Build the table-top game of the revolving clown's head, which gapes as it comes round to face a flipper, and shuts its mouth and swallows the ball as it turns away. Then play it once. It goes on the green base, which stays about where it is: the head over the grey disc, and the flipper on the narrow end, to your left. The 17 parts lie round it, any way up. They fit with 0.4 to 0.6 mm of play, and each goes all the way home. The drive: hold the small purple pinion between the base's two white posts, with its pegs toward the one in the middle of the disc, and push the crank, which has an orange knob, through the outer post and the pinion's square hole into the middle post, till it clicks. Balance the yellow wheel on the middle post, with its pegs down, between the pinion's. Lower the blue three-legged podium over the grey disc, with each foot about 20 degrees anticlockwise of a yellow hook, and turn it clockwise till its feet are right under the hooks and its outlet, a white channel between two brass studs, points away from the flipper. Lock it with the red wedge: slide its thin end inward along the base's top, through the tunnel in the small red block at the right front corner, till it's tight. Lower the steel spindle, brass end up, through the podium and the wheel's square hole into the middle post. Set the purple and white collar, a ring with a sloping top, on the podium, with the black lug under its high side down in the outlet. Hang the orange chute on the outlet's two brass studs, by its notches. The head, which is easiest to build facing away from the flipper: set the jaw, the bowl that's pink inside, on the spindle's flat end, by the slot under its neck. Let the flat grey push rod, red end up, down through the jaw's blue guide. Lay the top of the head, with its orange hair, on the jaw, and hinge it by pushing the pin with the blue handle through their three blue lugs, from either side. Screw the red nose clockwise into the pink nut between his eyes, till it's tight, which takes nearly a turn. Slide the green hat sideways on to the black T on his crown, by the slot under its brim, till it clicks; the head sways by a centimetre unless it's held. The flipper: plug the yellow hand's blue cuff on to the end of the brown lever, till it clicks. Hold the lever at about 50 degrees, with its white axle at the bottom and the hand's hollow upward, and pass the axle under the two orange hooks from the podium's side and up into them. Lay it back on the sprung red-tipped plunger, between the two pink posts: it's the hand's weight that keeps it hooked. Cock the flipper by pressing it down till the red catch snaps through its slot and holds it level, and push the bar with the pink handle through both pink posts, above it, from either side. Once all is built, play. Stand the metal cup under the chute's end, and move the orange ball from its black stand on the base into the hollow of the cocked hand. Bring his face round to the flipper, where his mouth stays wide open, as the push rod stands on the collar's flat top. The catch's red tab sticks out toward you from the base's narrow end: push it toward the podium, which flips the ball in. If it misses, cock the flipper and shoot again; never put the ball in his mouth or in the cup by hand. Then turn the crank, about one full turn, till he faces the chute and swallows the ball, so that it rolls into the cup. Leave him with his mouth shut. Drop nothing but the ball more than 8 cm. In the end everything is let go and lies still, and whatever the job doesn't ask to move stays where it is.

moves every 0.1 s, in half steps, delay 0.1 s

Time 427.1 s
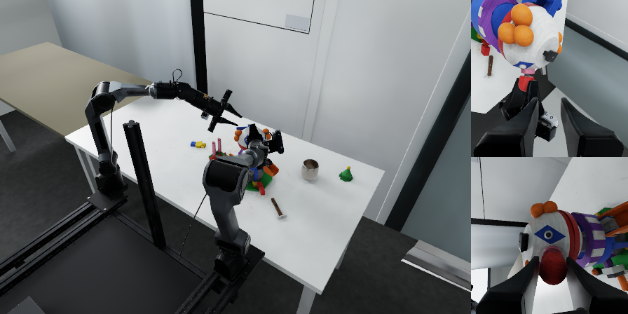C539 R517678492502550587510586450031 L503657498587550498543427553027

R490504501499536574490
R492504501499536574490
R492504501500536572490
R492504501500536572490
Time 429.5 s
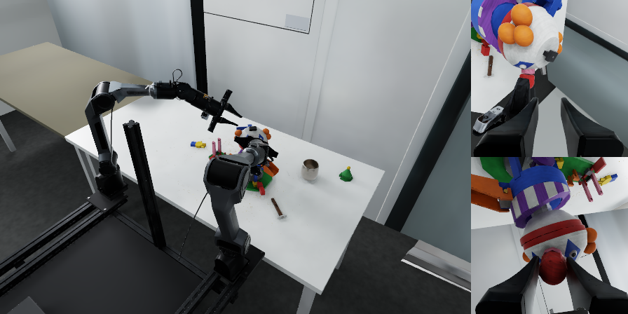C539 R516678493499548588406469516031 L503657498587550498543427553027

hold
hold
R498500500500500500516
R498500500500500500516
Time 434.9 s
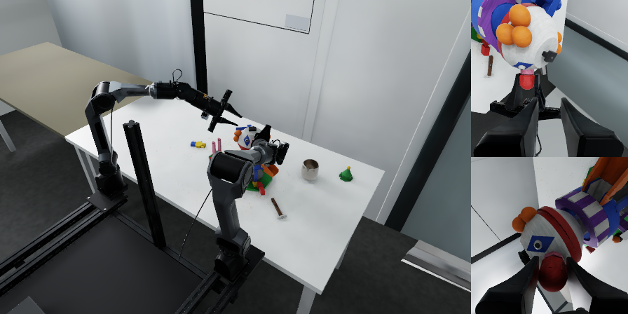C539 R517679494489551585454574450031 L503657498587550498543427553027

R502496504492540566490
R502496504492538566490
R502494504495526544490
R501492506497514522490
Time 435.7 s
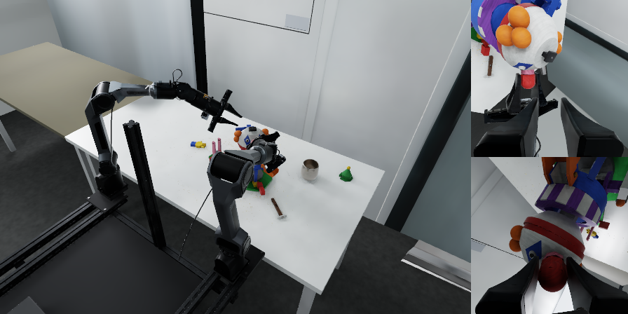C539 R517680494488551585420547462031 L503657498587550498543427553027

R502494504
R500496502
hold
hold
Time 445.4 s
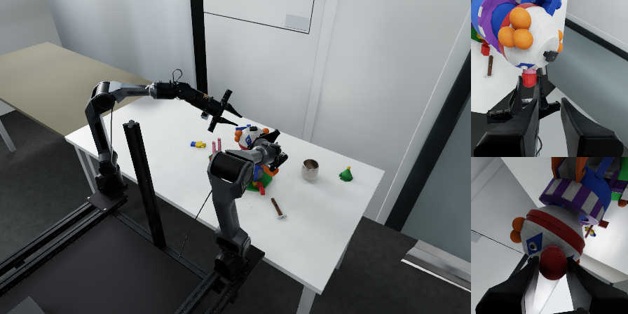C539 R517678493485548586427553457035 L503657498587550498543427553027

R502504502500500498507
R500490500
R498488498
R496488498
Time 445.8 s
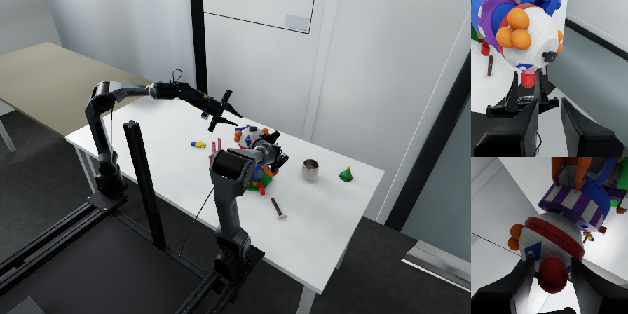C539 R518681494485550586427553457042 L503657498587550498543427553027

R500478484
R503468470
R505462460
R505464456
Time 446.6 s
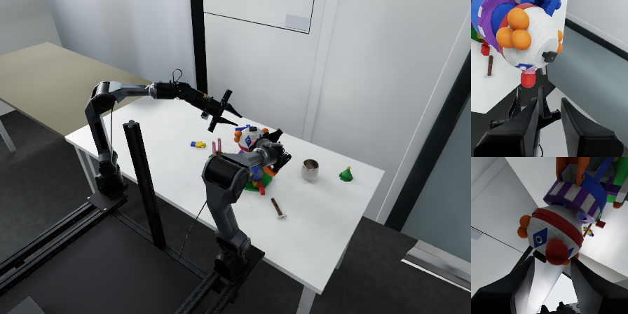C539 R519674488485548586427554457042 L503657498587550498543427553027

R499496494
R499496494
R500496496
hold
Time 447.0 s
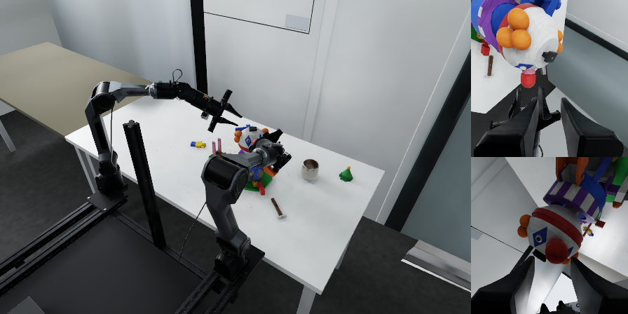C539 R519674487485548586427554457042 L503657498587550498543427553027

hold
hold
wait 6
R496508504498502502500
R493516509
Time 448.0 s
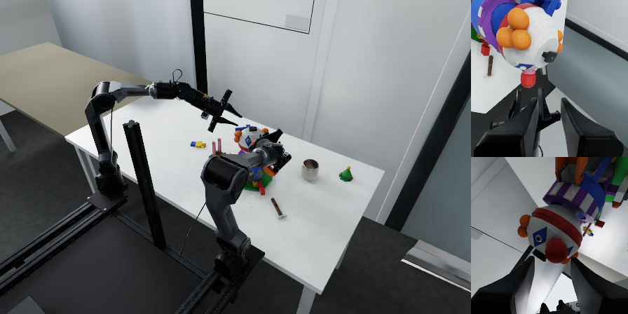C539 R519674487485548586427553457042 L503657498587550498543427553027

R492520517
R493522521
R497522522
R499520522
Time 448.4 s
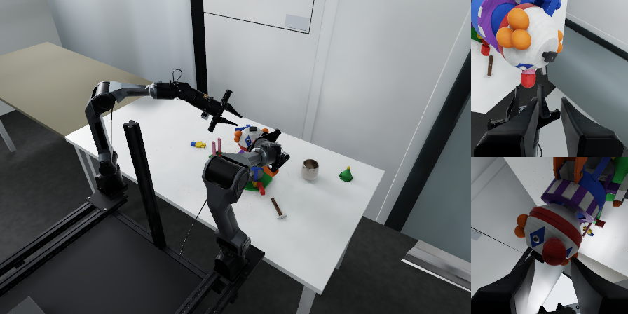C539 R518676489485549586427553457042 L503657498587550498543427553027

R500518520
R501518522
R501516522
R502510518
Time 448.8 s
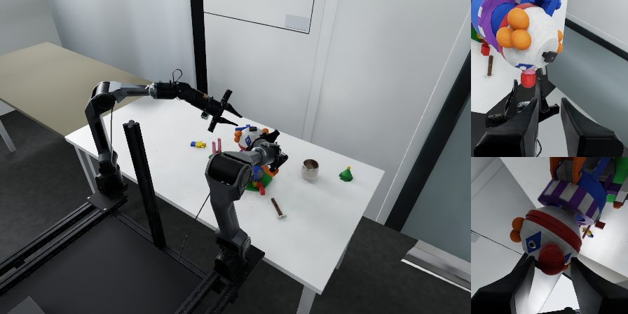C539 R517678492485549586426552457042 L503657498587550498543427553027

R505506513505486474500
R505504509508472449500
R505504509510462429500
R503502506513458423500
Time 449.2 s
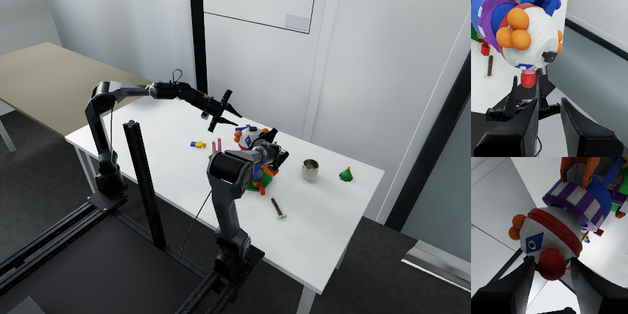C539 R517679492485550585445568451042 L503657498587550498543427553027

R503504506513456421500
R501504506513456421500
R501506506508472447500
R502506504503486472500
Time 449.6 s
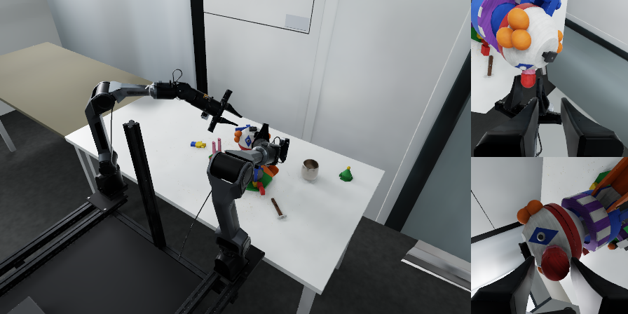C539 R518678493486550586491586449042 L503657498587550498543427553027

R502508504501496492476
R502508504498498498476
R502508504498500500488
R502508504498500500488
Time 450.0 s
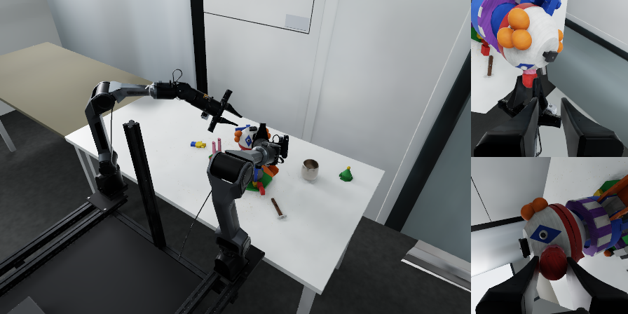C539 R518678493486550586494586449031 L503657498587550498543427553027

R502506504500500500488
R502506502
R500506502
R500506502
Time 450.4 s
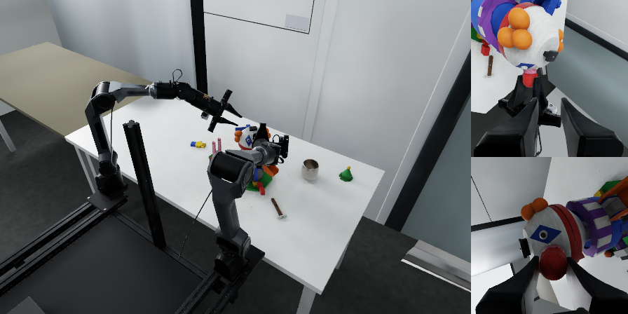C539 R518678493486549586495586450031 L503657498587550498543427553027

R500506500
R502506500
R500504500
R500504500
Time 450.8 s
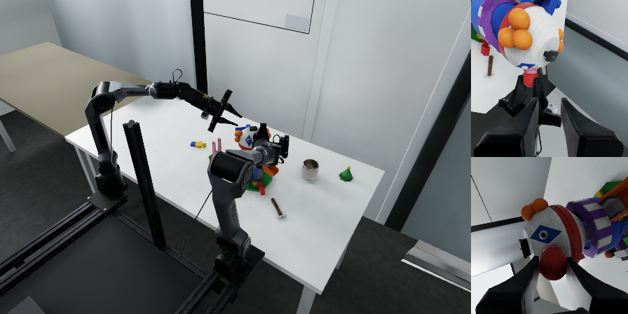C539 R518678493487549586494586450031 L503657498587550498543427553027

R500506500
R500504500
R500504500
R500504500
R500504500
R500504500
R502506500495512522490
R502506500491524543490
R502504500489532561490
R502504502488536567490
R502506502488536567490
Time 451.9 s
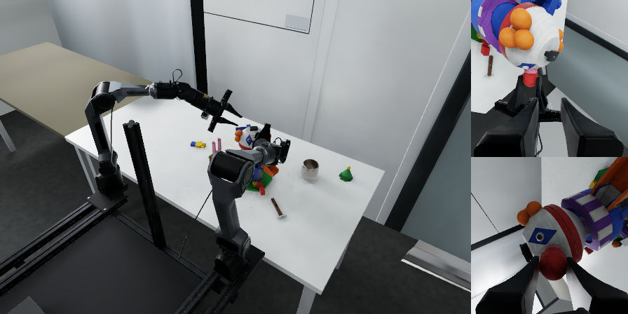C539 R518678493486548586464579450031 L503657498587550498543427553027

R500506500488536565490
R498508500486536567490
R496508500485540577490
R498510500489532563490
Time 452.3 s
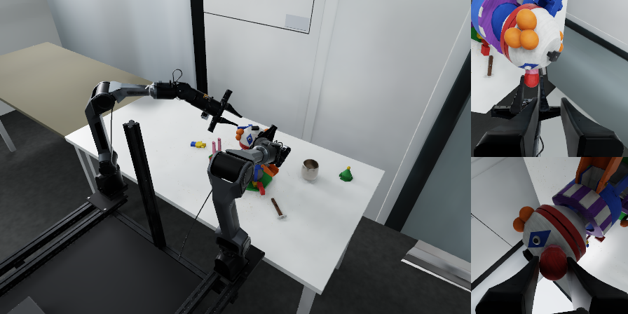C539 R518677494486548587438564454031 L503657498587550498543427553027

R498514498491524545490
R500516498492516531490
R500516498493514525490
R500516498493512523490
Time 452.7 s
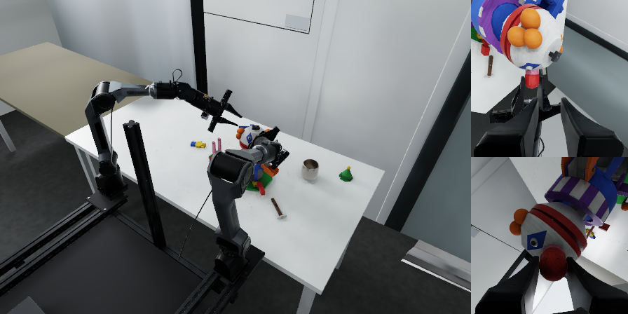C539 R518676494485548587430556457031 L503657498587550498543427553027

R502516498493512521490
R500516498493512521490
R502516498493512521490
R502516498494512519490
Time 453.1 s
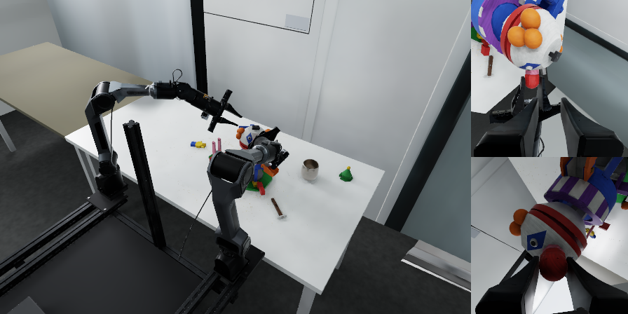C539 R518676494485548587429556457031 L503657498587550498543427553027

R500516498494510519490
R500516498494510519490
R500516498494510519490
R502516498494512519490
R502516498495506511490
R500516498498502502490
R500516498498502504514
R502516498498504504512
R500512498497504506507
R498496498
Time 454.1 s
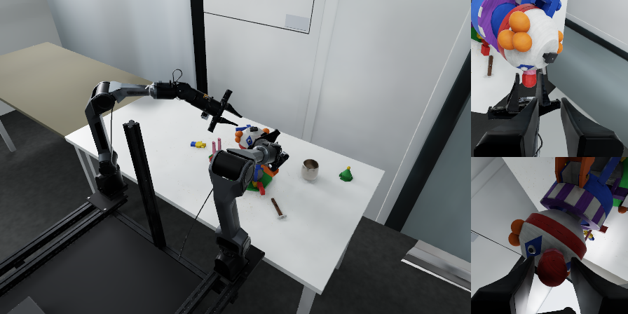C539 R518680494486550586428554457042 L503657498587550498543427553027

R496492498
R498492498
R502482484
R505472470
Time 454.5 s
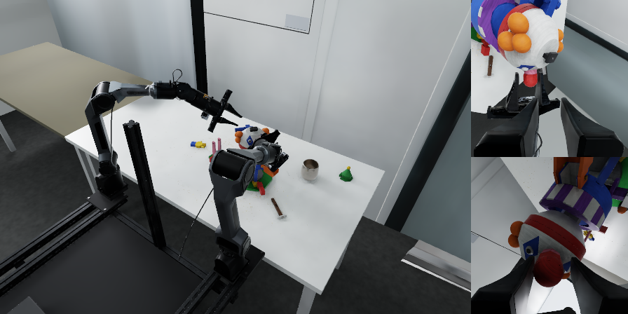C539 R518680494486549586427553457042 L503657498587550498543427553027

R505464460
R505464458
R501476470
R498486482
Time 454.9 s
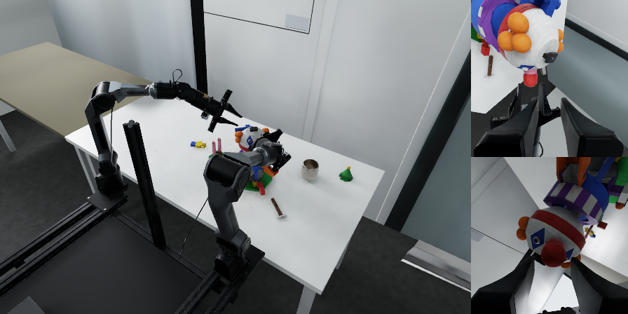C539 R519675488486549586426553458042 L503657498587550498543427553027

R497492490
R499494494
R499494494
R499494494
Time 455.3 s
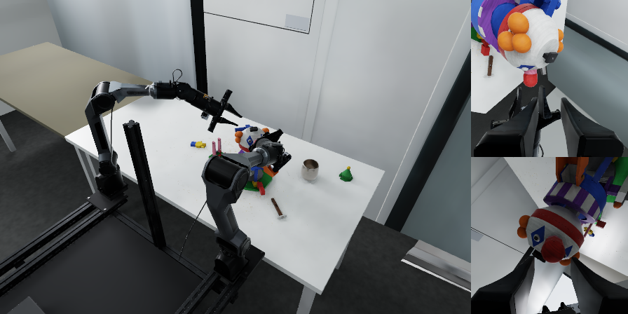C539 R519674488486549586427553458042 L503657498587550498543427553027

R498494496
R498496498
hold
hold
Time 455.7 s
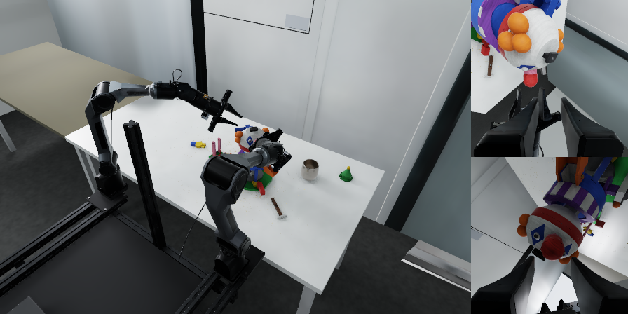C539 R519674487485549586427553457042 L503657498587550498543427553027

hold
R511480493500502502500
R522462484502504504500
R549460496503512508500
R567468512503518510500
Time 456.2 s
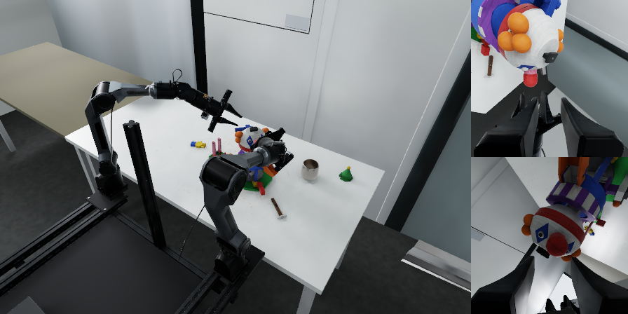C539 R522670485487548587425552460042 L503657498587550498543427553027

R574480521503522512500
R582498526500522516500
R585508528500524516500
R587510530502524516500
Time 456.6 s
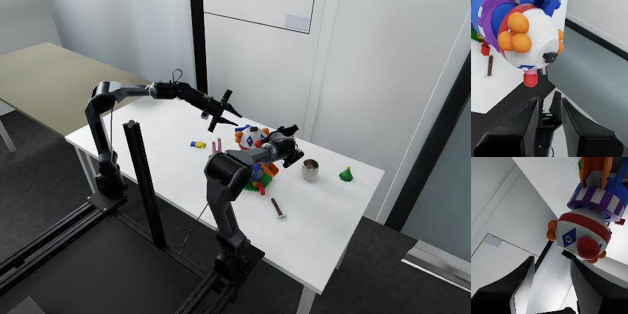C539 R535668489493547588417547469042 L503657498587550498543427553027

R589512529504524517500
R591516529504526517500
R592518527504526515500
R592522525504526515500
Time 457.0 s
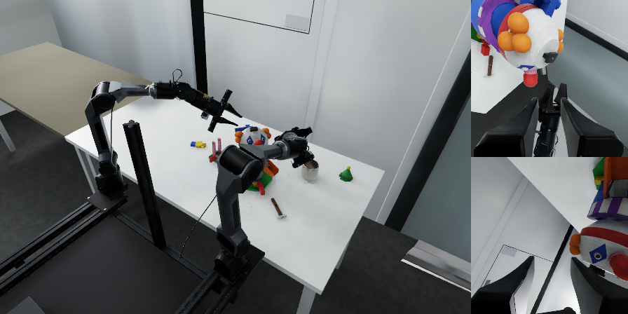C539 R548670493500546589410539480042 L503657498587550498543427553027

R592524523504526515500
R590526521502526514500
R589530516502526514500
R589534514504528515500
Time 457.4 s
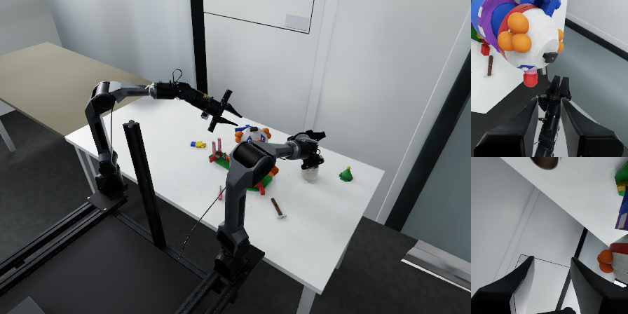C539 R561674496508545589406533492042 L503657498587550498543427553027

R587536512504526515500
R587540510504526515500
R588542508502526514500
R584542506502526514500
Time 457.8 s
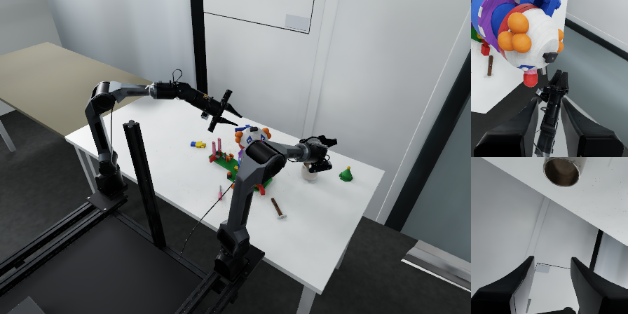C539 R575681497516545588404526504042 L503657498587550498543427553027

R584544504502526514500
R584548502502526514500
R581548499502524514500
R579552497502524514500
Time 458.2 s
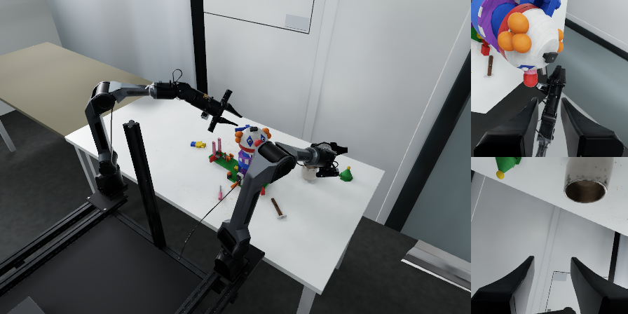C539 R587689497524546586403519516042 L503657498587550498543427553027

R579554497503526512500
R577554497503524512500
R575558495503524512500
R575560493503524512500
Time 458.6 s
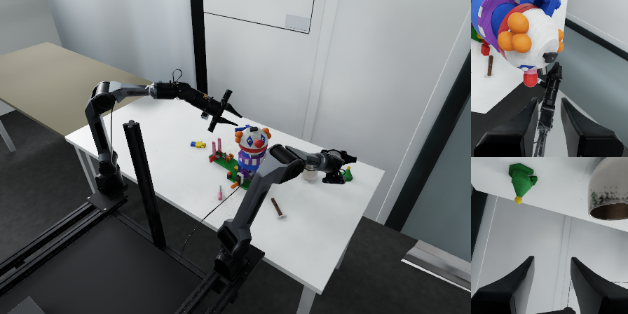C539 R598697497530547583405512528042 L503657498587550498543427553027

R571558492503524512500
R567558496503522512500
R559554499503520510500
R550548502503518508500
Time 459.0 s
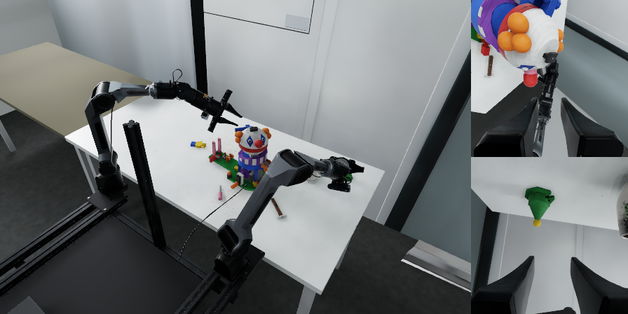C539 R608707496536549579408507538042 L503657498587550498543427553027

R542540501501514508500
R532530500501512506500
R526524505502510504500
R519522510
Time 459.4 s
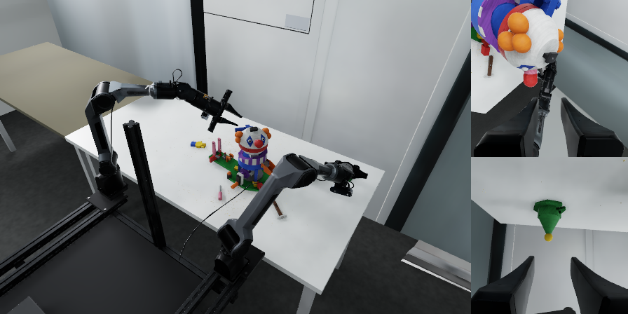C539 R613712496539550578410503543042 L503657498587550498543427553027

R516520514
R512516516
R510516517
R508516517
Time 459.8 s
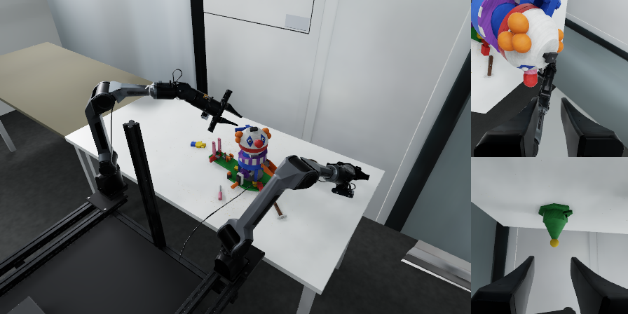C539 R616714497540549577411503545042 L503657498587550498543427553027

R506518517
R503514512
R501510510
R501508506
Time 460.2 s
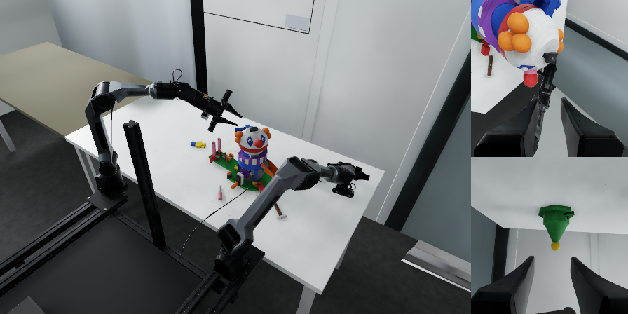C539 R617715499540549577411502545042 L503657498587550498543427553027

R501508506
R499508506
R499508506
R499506506
R500504504
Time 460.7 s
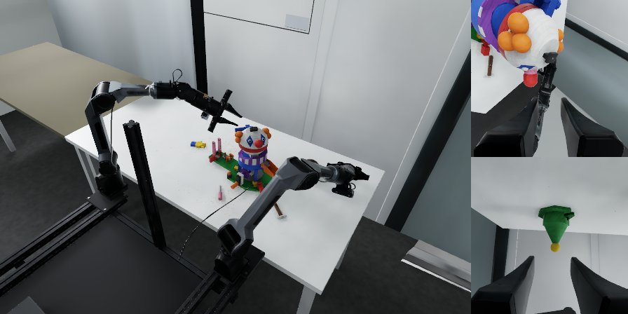C539 R617716499540549577411503545042 L503657498587550498543427553027

hold
hold
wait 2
R506508515
R509516525
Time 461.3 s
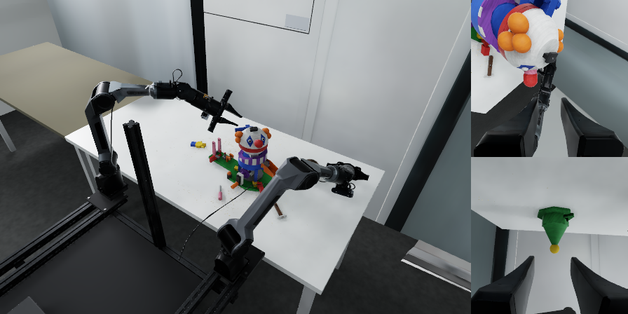C539 R618716500541549577411503546042 L503657498587550498543427553027

R509518529
R507518525
R510514521
R510512517
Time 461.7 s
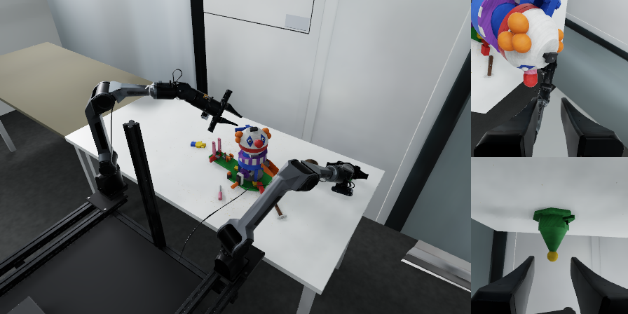C539 R619719505540549577411503545042 L503657498587550498543427553027

R509510513
R509508511
R507508511
R509508511
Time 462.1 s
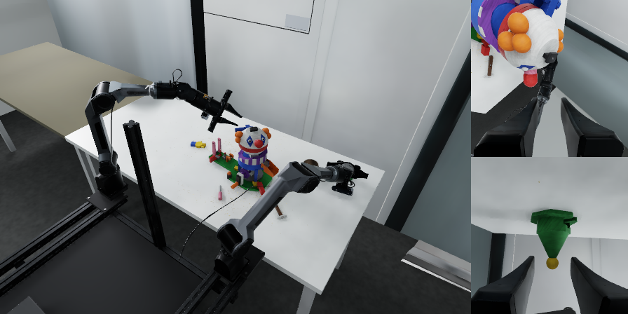C539 R620721507541549577411503545042 L503657498587550498543427553027

R505506509
R501504506500502502464
R500500502500502502464
R500500500500502500480
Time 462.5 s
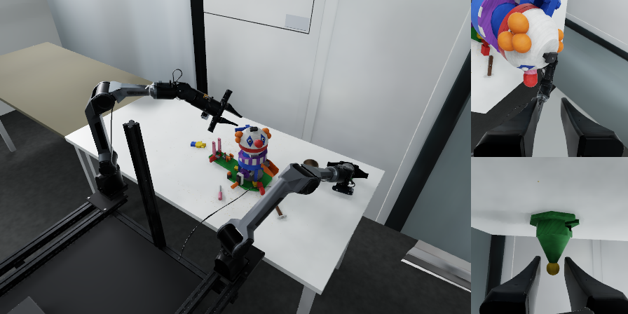C539 R621722508540550577411502545015 L503657498587550498543427553027

R500500500500500500493
R500500500500500500493
R500500500500500500493
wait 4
R496474504500498498490 L483478504
R491446507500496498490 L465458506
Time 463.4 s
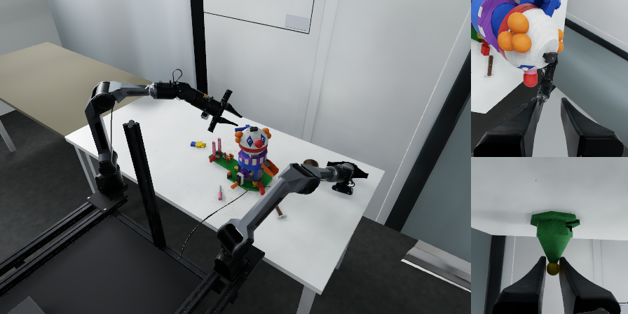C539 R621722508540550577411502546014 L502657498587550497543427553027

R478426518501490494490 L442450513496494498500
R465410526501484490490 L429450522496490496500
R454406535500480486490 L424456527495486495500
R445414536500476486490 L420474529494486497500
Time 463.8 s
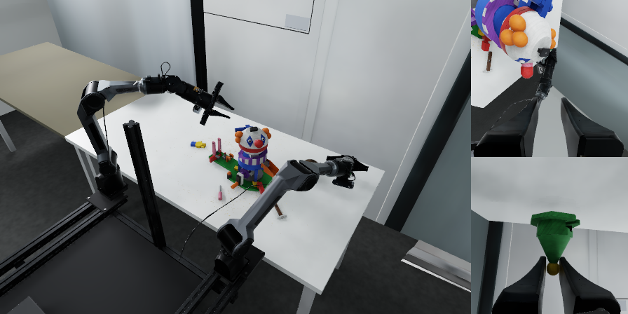C539 R618710512538548579409507540014 L492647500588547500539427557027

R440424533498476486490 L418484529492484497500
R438430529495476487490 L416490528492484497500
R456450519497482490490 L444496518492488497500
R454450517497482490490 L456498511492490497500
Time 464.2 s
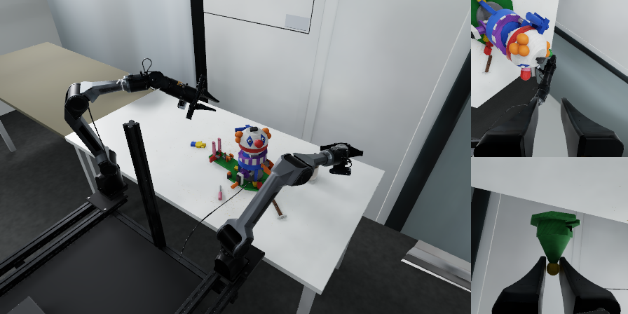C539 R609700517532547582405514529014 L480644505589544507531427561027

R448446518497480488490 L461502510492490497500
R439438521496476483490 L454500511493490495500
R454450515498482486490 L469498510495492495500
R448450516498482486490 L477490511500494498500
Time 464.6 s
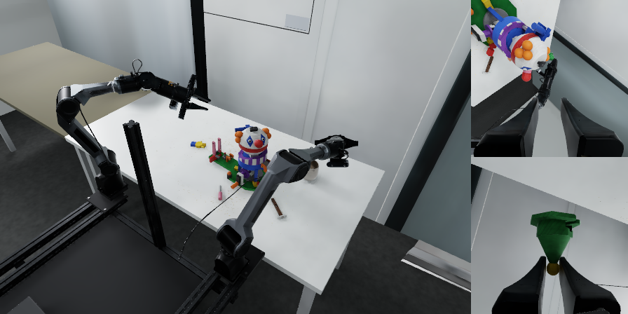C539 R602692521527546585404520519014 L473644506590543509527429565027

R442448515498478486490 L480482514506496501500
R432440516496476483490 L476476515510498501500
R450452510497482488490 L482480512510498501500
R446452510498480486490 L488484521516498502500
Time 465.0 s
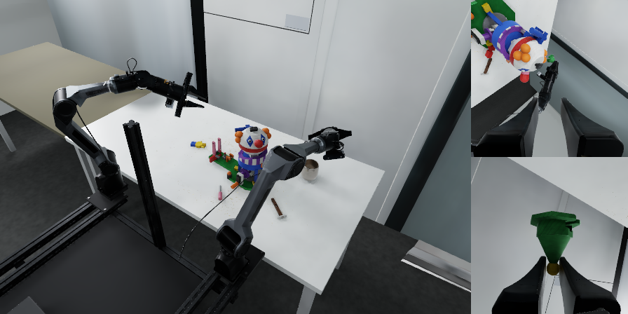C539 R593684523521545587404527509014 L470642508590543512526427564027

R439452509498478484490 L488490531524498503500
R428446510496476481490 L489492539530496503500
R449456506498482486490 L493492529524498503500
R445456506498480486490 L494492532526496503500
